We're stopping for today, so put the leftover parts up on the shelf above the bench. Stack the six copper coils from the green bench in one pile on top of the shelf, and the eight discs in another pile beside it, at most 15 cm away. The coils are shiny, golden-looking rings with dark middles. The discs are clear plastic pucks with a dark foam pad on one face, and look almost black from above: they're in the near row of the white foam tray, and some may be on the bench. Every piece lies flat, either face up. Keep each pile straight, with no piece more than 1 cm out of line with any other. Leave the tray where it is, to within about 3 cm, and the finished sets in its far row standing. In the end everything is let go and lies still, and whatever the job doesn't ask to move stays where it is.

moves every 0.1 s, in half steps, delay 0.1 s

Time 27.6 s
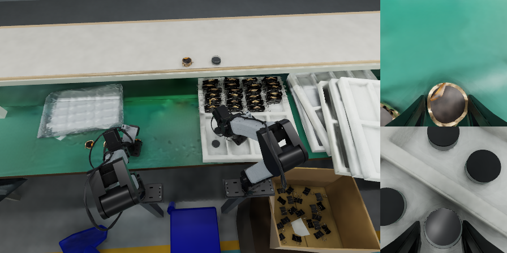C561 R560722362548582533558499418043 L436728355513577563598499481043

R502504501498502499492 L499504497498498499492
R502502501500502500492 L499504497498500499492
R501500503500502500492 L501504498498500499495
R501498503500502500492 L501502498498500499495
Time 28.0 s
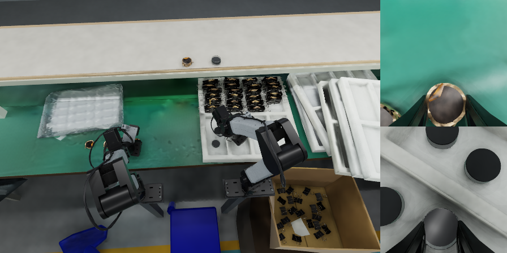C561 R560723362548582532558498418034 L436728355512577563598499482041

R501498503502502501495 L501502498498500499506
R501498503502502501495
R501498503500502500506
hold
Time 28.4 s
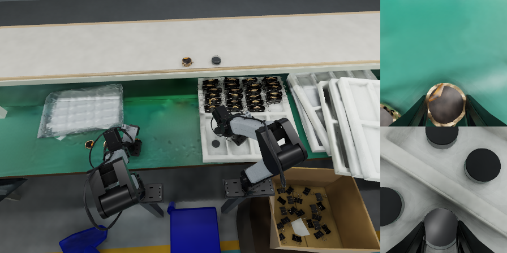C561 R560723362548582532557498418034 L436728355512577563598499482041

hold
hold
R499486502 L500488500
R499472502 L500476500
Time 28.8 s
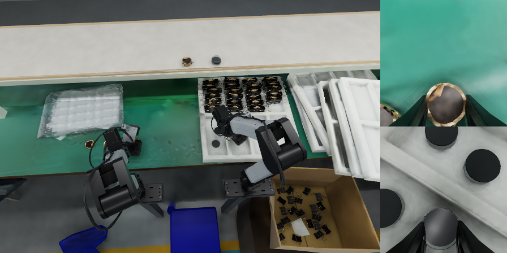C561 R561723362548582531557498418034 L436728355512577563598499482041

R494432508504496502500 L499440502
R489394515507492503500 L496404509505502502500
R472356542510470507500 L500356535515504507500
R459342562510450507500 L505318562522506510500
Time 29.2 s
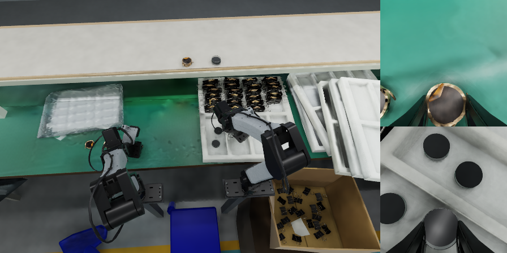C561 R561713362549582530557495418034 L439724350516583554598493482041

R443346577505426504500 L532318580523506508500
R434354582500410500500 L552332589521506507500
R429366584495400496500 L570354593514502502500
R425370583494392495500 L574368593511498500500
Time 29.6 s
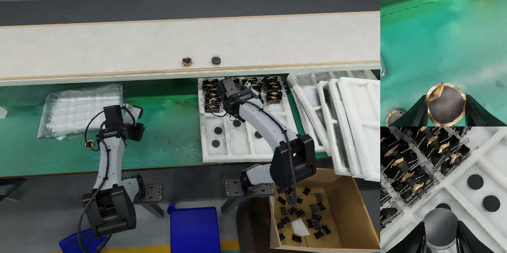C561 R554687377535580548579503439034 L447698361518580557596498473041

R419380586490388493500 L577372596511496500500
R413386586490386493500 L579370597512496499500
R404392595494390495500 L580368600512498499500
R400398600498396499500 L583368599514500498500
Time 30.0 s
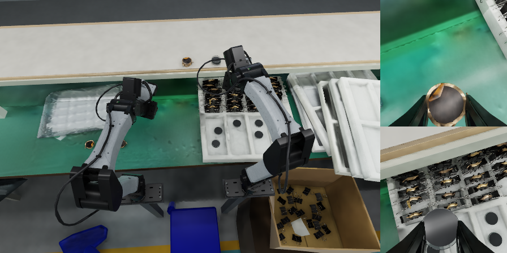C561 R545666393511582557598499481034 L462682376520581556595499467041

R408422592500414500500 L585372602514500498500
R416442583501432503500 L587376603514502498500
R433462555501452503500 L587390608512502497500
R448472538503468503500 L587402609512502497500
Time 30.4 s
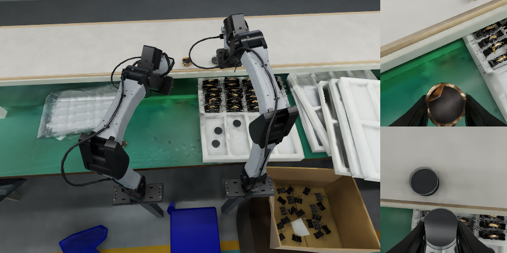C561 R534654410492583555599498517034 L478666393522580555593499463041

R466480513502480505500 L575422600513500495500
R473482501504486506500 L563436588513498495500
R477488492502488505500 L541448560511498496500
R479490493500488504500 L527452543512498497500
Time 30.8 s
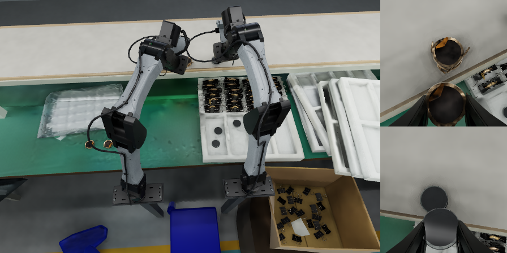C561 R531653415489583555597498523034 L491658408523580555592499462041

R479490493500488504500 L512460523512498497500
R479490493502488505500 L506462511512498497500
R483494494501490503500 L502468505511498496500
R487496494501494503500 L502468505511500496500
